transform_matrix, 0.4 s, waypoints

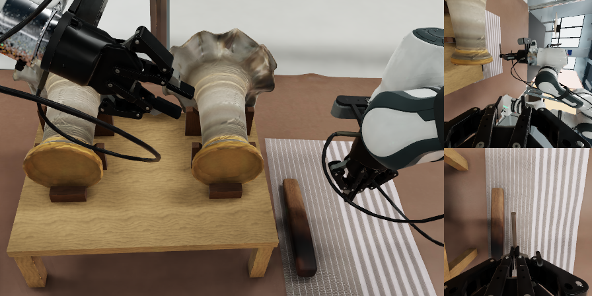R 472 -363 148, -1 5 -100, 3 -100 -5, 5. L 435 -36 411, -15 -90 -42, 0 -42 91, 36. Camera -13 -26 812, 67 -11 -74, -7 -99 9
right matrix: 0.999 0.033 -0.012 0.472 0.033 -0.998 0.052 -0.363 -0.011 -0.052 -0.999 0.148; gripper: 0.005
left matrix: 0.989 0.000 -0.150 0.435 -0.136 -0.423 -0.896 -0.036 -0.063 0.906 -0.418 0.411; gripper: 0.036

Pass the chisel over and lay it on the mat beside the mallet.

right matrix: 1.000 0.023 -0.007 0.473 0.023 -1.000 -0.001 -0.362 -0.007 0.001 -1.000 0.068; gripper: 0.000
